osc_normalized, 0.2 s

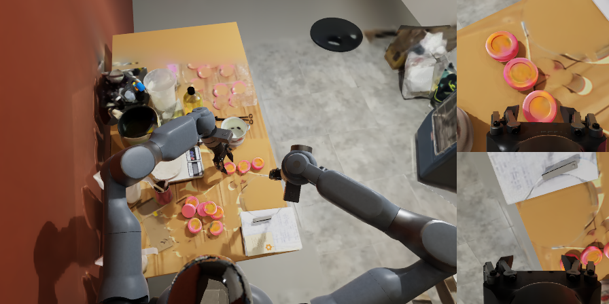R 481 -203 158, 32 -3 -95, 10 99 1, 73. L 585 5 20, -11 -34 -93, -95 31 0, 63. Camera 16 -27 1146, 49 3 -87, 7 -100 1

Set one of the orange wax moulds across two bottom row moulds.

[-0.075, 0.260, -0.055, 0.067, 0.126, -0.191, -0.45, 0.010, 0.036, 0.101, 0.000, 0.000, 0.000, -0.31]
